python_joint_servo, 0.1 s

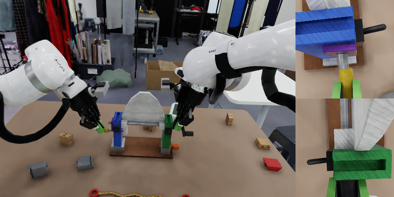R joints 30 -1 -5 -125 17 132 -73, 498 -123 146, 4 26 -96, 100 -1 4, 25. L joints -17 0 0 -129 -40 131 102, 501 159 110, -1 -50 -87, -100 1 0, 14. Camera -115 16 593, 87 -3 -49, -1 -100 6
right.servo_j([0.531, -0.026, -0.088, -2.176, 0.301, 2.307, -1.274])
right.gripper.move(0.025)
left.servo_j([-0.295, 0.000, 0.005, -2.256, -0.693, 2.287, 1.783])
left.gripper.move(0.014)

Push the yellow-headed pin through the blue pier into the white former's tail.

right.gripper.move(0.000)
left.servo_j([-0.302, 0.007, -0.001, -2.249, -0.695, 2.294, 1.773])
left.gripper.move(0.000)
